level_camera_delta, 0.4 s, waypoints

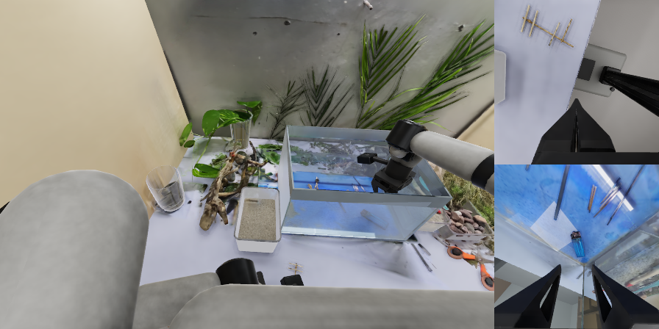R 421 546 402, 1 99 -14, 83 7 56, 50. L 38 616 125, 20 98 6, 24 1 -97, 0. Base. Camera 663, 1 72 70, 100 -1 0

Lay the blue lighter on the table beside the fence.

R500534500498499499501 L500500500500500500500 B500500500
